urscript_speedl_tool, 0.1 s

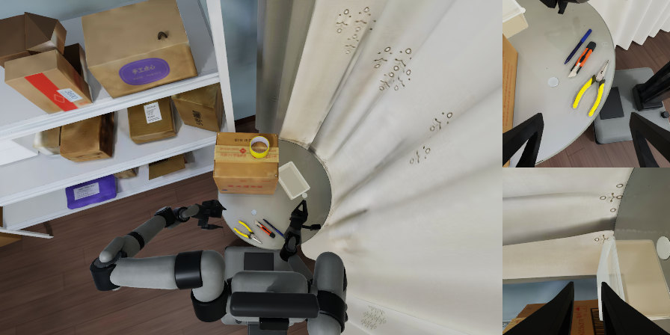R 251 1237 280, 37 6 93, -5 100 -4, 22. L -123 1114 188, 74 67 -11, -14 -1 -99, 73. Camera 1333, 0 94 35, 100 0 0

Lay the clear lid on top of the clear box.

halt
